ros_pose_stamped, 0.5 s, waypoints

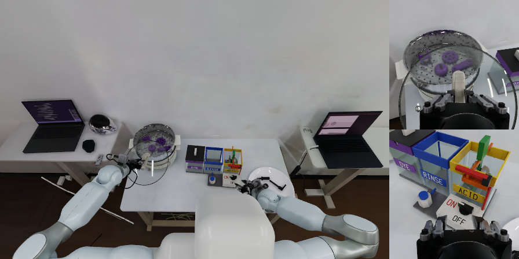R 476 -228 154, 64 30 -71, 42 -91 -1, 50. L 547 363 307, 68 -23 -69, -32 -95 0, 21. Camera -68 36 1339, 64 1 -77, 1 -100 -1
right_pose: {position: {x: 0.4757, y: -0.2284, z: 0.1542}, orientation: {x: -0.902, y: -0.199, z: -0.373, w: 0.085}}
right_gripper: {position: 0.0498}
left_pose: {position: {x: 0.5472, y: 0.3634, z: 0.3067}, orientation: {x: 0.908, y: -0.148, z: 0.387, w: 0.065}}
left_gripper: {position: 0.0205}

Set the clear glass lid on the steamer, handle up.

right_pose: {position: {x: 0.4757, y: -0.2285, z: 0.1542}, orientation: {x: -0.902, y: -0.199, z: -0.373, w: 0.085}}
right_gripper: {position: 0.0500}
left_pose: {position: {x: 0.6867, y: 0.3414, z: 0.3112}, orientation: {x: 0.937, y: 0.121, z: 0.326, w: -0.023}}
left_gripper: {position: 0.0000}
